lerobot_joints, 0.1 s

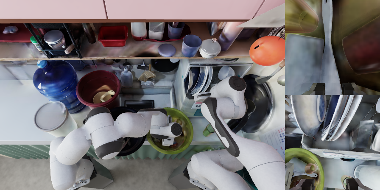R joints -45 -55 -7 -159 -6 120 43, 326 -391 403, 27 2 -96, 9 -100 1, 39. L joints -14 35 3 -112 28 144 49, 251 -172 66, 28 11 -95, -96 12 -27, 22. Camera -135 -12 1233, 51 0 -86, 0 -100 0
{"right_j1.pos": -44.7, "right_j2.pos": -54.7, "right_j3.pos": -7.1, "right_j4.pos": -158.7, "right_j5.pos": -5.7, "right_j6.pos": 120.1, "right_j7.pos": 43.4, "right_grip.pos": 50, "left_j1.pos": -14.5, "left_j2.pos": 35.4, "left_j3.pos": 2.8, "left_j4.pos": -111.6, "left_j5.pos": 27.8, "left_j6.pos": 143.8, "left_j7.pos": 49.1, "left_grip.pos": 28}

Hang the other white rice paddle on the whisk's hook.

{"right_j1.pos": -44.7, "right_j2.pos": -54.7, "right_j3.pos": -7.1, "right_j4.pos": -158.7, "right_j5.pos": -5.7, "right_j6.pos": 120.1, "right_j7.pos": 43.4, "right_grip.pos": 49, "left_j1.pos": -14.8, "left_j2.pos": 36.8, "left_j3.pos": 3.7, "left_j4.pos": -112.5, "left_j5.pos": 28.9, "left_j6.pos": 147.9, "left_j7.pos": 46.9, "left_grip.pos": 28}
